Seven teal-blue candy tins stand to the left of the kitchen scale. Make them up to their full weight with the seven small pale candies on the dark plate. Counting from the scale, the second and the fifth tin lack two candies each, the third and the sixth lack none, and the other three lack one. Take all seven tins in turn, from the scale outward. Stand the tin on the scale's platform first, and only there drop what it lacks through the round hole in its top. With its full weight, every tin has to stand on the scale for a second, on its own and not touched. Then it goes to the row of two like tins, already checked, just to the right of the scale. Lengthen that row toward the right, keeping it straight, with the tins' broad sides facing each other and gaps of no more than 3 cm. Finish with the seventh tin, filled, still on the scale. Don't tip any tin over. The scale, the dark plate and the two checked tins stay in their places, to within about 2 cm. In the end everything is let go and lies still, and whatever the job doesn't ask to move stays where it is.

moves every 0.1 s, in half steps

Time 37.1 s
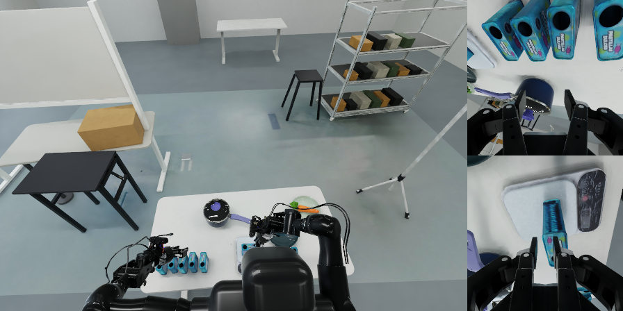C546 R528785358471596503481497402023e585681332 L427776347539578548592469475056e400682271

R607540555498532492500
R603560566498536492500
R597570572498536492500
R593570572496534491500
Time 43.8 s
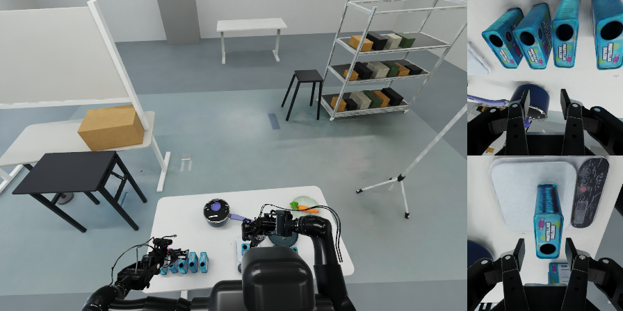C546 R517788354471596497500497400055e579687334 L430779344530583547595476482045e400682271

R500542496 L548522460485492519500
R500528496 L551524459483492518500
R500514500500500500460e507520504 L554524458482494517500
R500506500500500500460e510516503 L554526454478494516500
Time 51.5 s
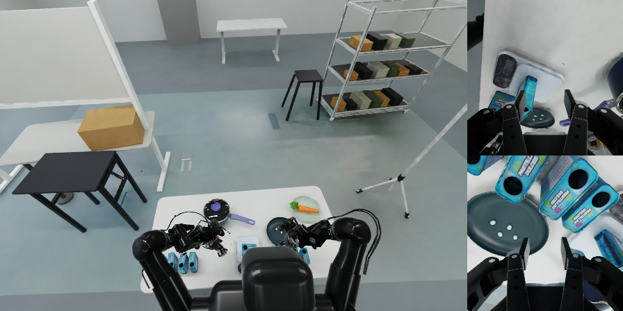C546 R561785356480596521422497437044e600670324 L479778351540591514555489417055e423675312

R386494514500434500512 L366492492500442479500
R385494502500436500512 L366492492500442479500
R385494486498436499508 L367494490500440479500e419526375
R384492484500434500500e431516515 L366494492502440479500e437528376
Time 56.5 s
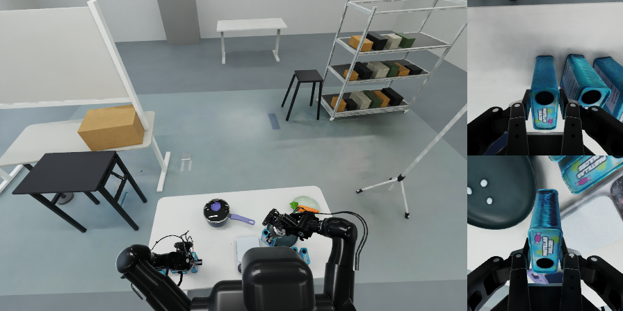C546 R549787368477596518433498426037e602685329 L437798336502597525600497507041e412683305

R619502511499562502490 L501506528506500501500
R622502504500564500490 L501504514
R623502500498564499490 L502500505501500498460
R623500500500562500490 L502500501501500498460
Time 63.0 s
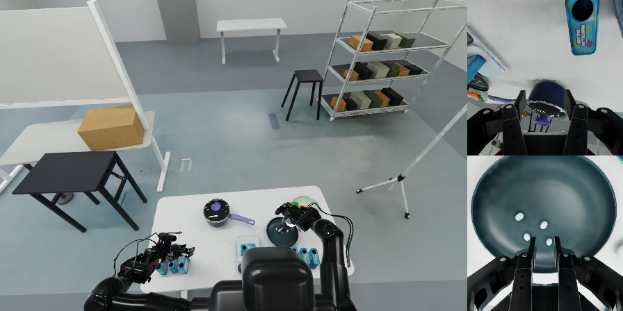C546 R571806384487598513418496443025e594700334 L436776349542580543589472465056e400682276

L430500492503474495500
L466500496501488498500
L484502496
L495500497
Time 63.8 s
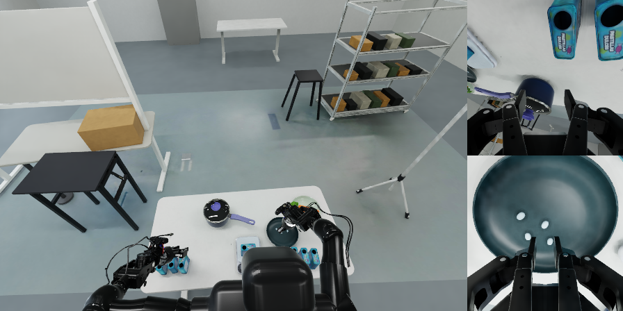C546 R571806385487598513418497442025e594700334 L428776347539578549592469475056e399682270

hold
hold
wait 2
R500508500
R500516500
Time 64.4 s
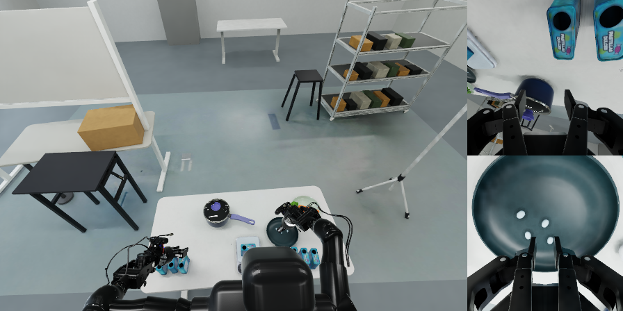C546 R571806385487598514418497442025e594700334 L427776347539578549592470476056e399683270

R502534496
R502546496
R503546495
R502540496
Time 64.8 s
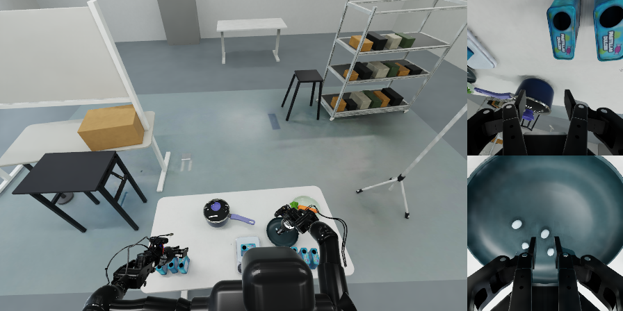C546 R571814385487598514418497442025e591706334 L427776347539578549592470475056e399683270

R502526496
R502516496
R504508497500500500475
R502506496500500500475
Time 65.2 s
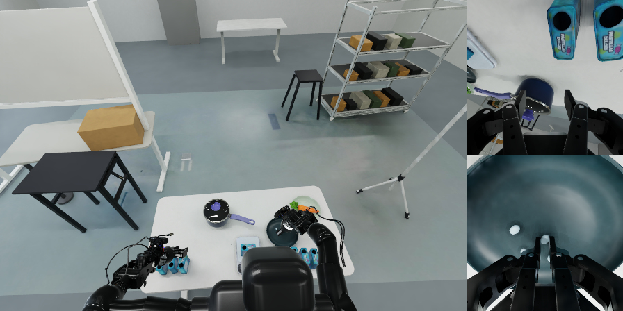C546 R570817385486598514418497442013e590709334 L427776347539578549592470475056e399683270

R502504496500500500487
R502504496500500500493
R502492496501500498493
R502478496499500497493
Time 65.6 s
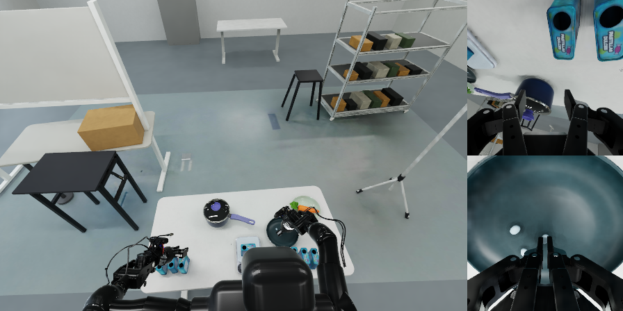C546 R571815385487598514418498442007e591707334 L427776347539578549592470475056e399683270

R485452485500492500493
R469432477503484504493
R440426459503472506493
R424428446504462505493
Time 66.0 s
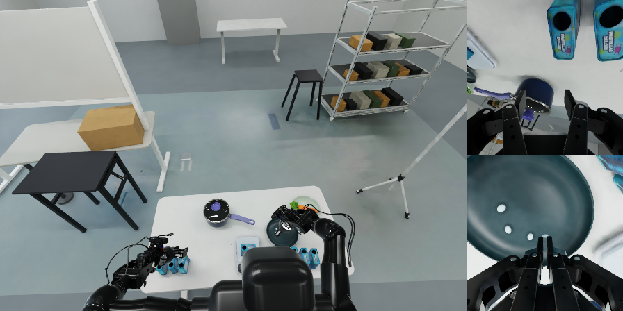C546 R562803378483598514428497430007e594694334 L427776347539578549592470475056e399683270

R410434434504456505494
R409438433504454505494
R406442430503454506494e492458494
R403444430502454508494e488466493
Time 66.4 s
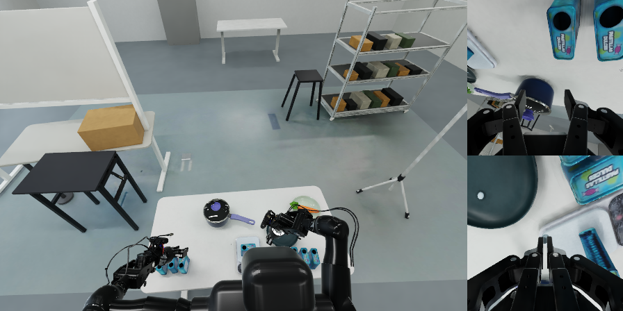C546 R545792367476597510452498413007e593684332 L427776347539578549592470475056e399683270

R409452438502458508494
R412460444502460505494
R415480459503468504494
R418494475503474504494
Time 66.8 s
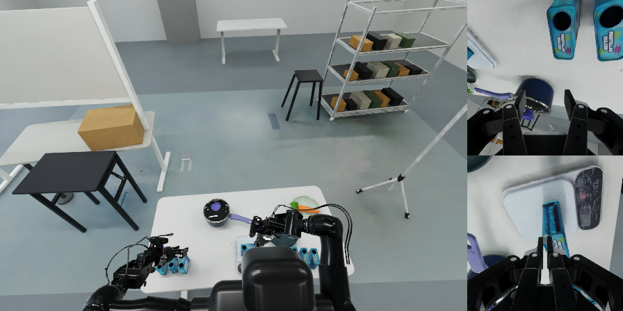C546 R524784355470595504480497402007e585680332 L427776347539578549592470475056e399683270

R424502485501478503494
R429504489501482503494
R448504491501488503494
R466504491499492502494e486524506
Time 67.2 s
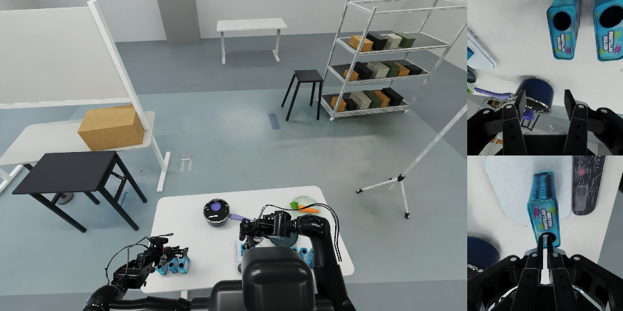C546 R512784353468595501490498400007e576682333 L427776347539578549592470475056e399683270

R485504499e500520504
R495502497
hold
hold
hold
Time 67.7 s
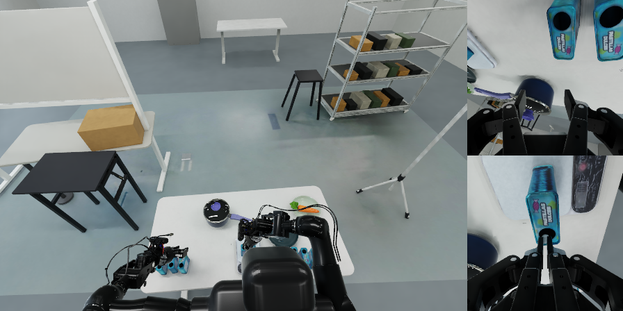C546 R510784353467595500492497400007e576685334 L427776347539578549592470475056e399683270

R501502498500500500518
R501502498500500500518
R500500500500500500513
hold
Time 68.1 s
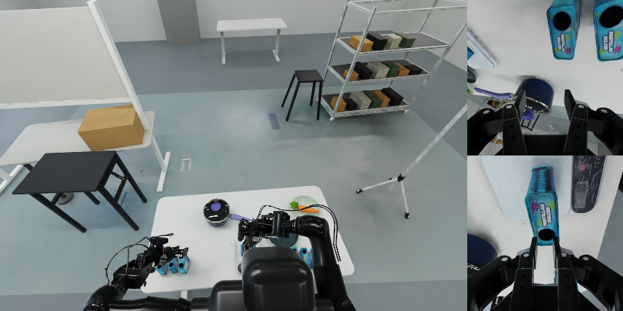C546 R510785353467595500492497400023e576685334 L427776347539578549592470475056e399683270

R504498500500498500533
R511496501499496497533e512506502
R520492501500492496521e515502501
R522490501499490497505
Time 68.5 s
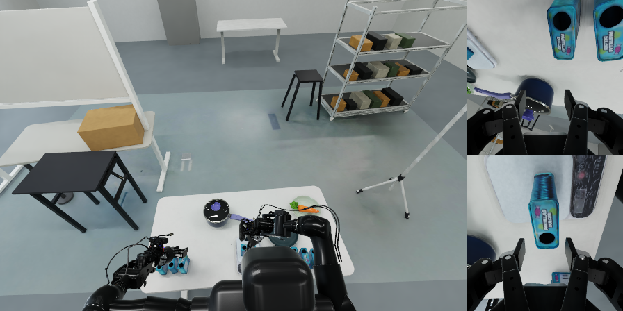C546 R513784353469595498497497400054e578685334 L427776347539578549592470475056e399683270

R520492501499490497500
R514494503501494498500
R505496503
hold
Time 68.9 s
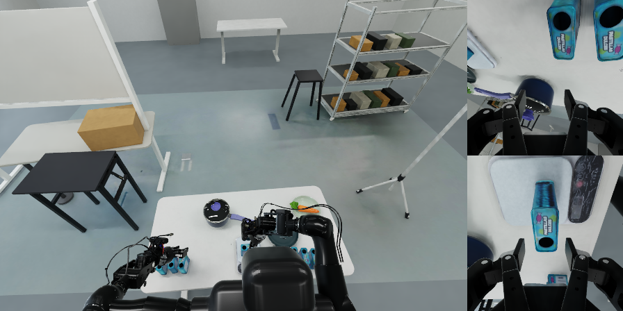C546 R516783353471596497500497400055e579683333 L427776347539578549592470475056e399683270

hold
hold
R500510500 L498504495498498504485
R500522500 L497508489496498507485
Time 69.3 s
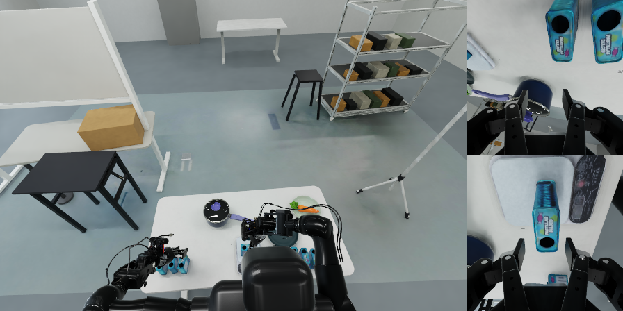C546 R516784353470595497500497400055e579684334 L427777346537580548593471477046e399683270

R501540498 L496514478493496512491
R500550500 L495518468491492518500
R501542498 L496522461485492519500
R501528498 L496522461483494518500
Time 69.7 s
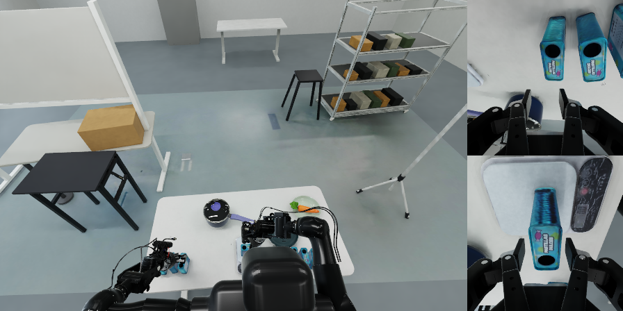C546 R516792353471596497500497400055e578689335 L425781339523588542597482484041e399683268

R500512500500500500460 L496522461484494517500
R500506500500500500460e508518502 L498524461483494516500
R500502500500500500460e510518503 L497526458479496514500
R498502499498500499464 L498526456477496513500
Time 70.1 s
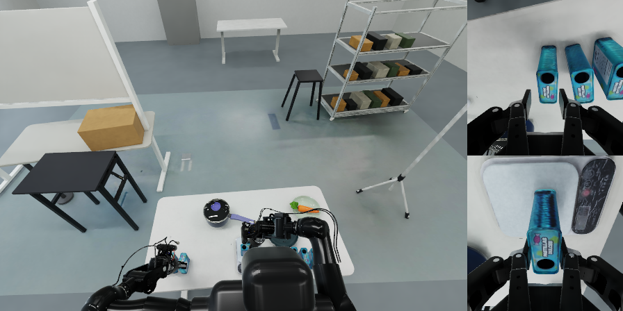C546 R516793353471596498501498400037e579691335 L423786331510595530599492491041e399682271

R501488498498500499464 L497526460478496511500
R501474498500500500464 L498526461477498508500
R499466502 L497518471484498505500
R496464503 L496512482489498503500
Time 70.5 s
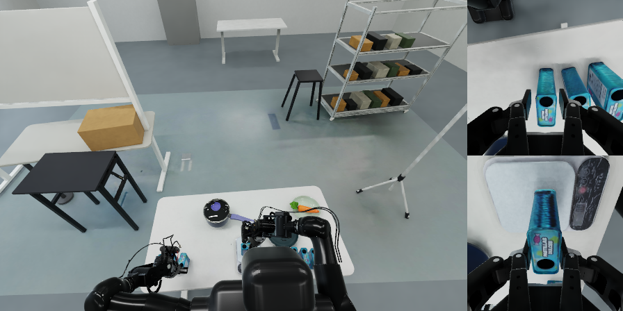C546 R516788353471596497501497400037e579689335 L423790324505598517600496495041e400682276

R499476502 L496506491495498502500
R499490502
hold
hold
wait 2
